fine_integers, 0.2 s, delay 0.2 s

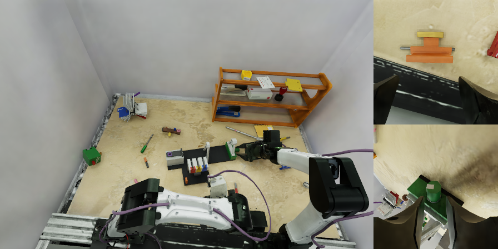R 390 -185 37, 53 32 -79, -77 -21 -60, 31. L 79 -49 92, 48 16 -87, 30 -95 0, 88. Camera -83 53 819, 62 4 -79, 8 -100 2
38999,-18477,3735,-20342,14707,-3393,3136,7908,-4881,9230,-29210,-4535,-7838,8788

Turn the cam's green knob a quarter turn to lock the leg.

39931,-17924,2320,-20366,14924,-3266,3212,7912,-4883,9224,-29207,-4539,-7839,8820
